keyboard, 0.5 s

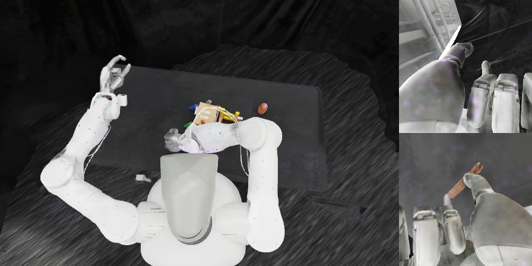R -123 1190 331, -3 86 51, 100 0 6, 38, tips -47 -73 200, -46 -121 201, -24 -78 98, -3 -82 92, 18 -87 80. L -314 908 591, 80 -14 58, -55 18 81, 32, tips -46 73 197, -45 112 197, -25 75 101, -5 78 96, 15 80 86. Camera 1288, -1 96 30, 100 1 0

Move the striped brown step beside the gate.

R> a8 r3 s4 k2 e1 j2 x38 L> r2 w1 z2
